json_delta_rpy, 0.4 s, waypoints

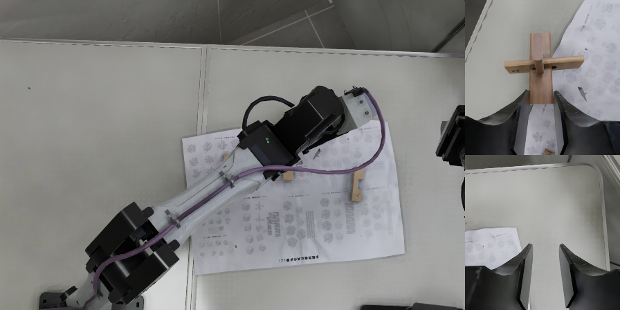R 355 -335 173, 80 -6 -60, -7 -100 0, 31. L 379 -108 92, 46 -54 -70, -85 -49 -18, 27. Camera 146 42 1028, 17 1 -99, 4 -100 0

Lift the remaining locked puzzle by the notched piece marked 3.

{"right": {"position": {"x": 1.3, "y": 24.3, "z": 5.8}, "rotation": {"roll": 0.3, "pitch": -1.0, "yaw": 3.7}, "grip": 0.62}, "left": {"position": {"x": 5.9, "y": 19.2, "z": 57.7}, "rotation": {"roll": -21.3, "pitch": 9.0, "yaw": 7.7}, "grip": 0.00}}
